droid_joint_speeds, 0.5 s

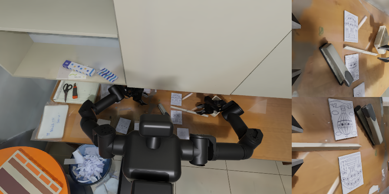R joints -27 -78 44 -87 -33 -1 62, 405 -377 65, 13 63 -77, 98 -20 0, 45. L joints -53 45 -67 -92 31 18 -54, 455 50 73, -5 -78 -63, -100 6 0, 69. Camera -176 37 1209, 51 2 -86, 7 -100 2

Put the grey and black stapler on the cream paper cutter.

[0.00, 0.00, 0.00, 0.00, 0.00, 0.00, 0.00, 0.58, -0.06, -0.63, 0.02, 0.15, -0.71, -0.03, -0.58, 0.34]
